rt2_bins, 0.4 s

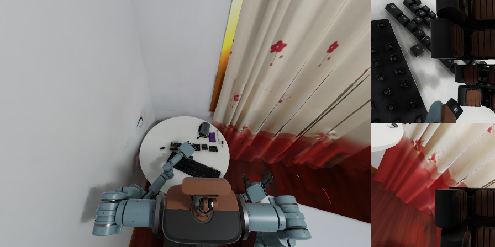R 276 -411 142, 78 1 -62, -4 100 -2, 144, tips -79 -43 124, -125 -204 92, -100 -217 86, -14 -82 62, 6 -92 53. L 501 36 49, 12 23 -97, 94 -35 4, 17, tips -71 83 100, -70 110 106, -46 116 103, -12 82 60, 8 92 54. Camera -103 67 1176, 64 1 -77, 3 -100 1

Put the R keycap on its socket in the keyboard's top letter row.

0 128 128 128 128 128 128 2 128 128 128 128 128 128 128 128 128 128 128 128 128 128 128 95 184 131 127 120 93 228 128 128 128 128 128 128 128 128 128 128 128 128 128 128 128
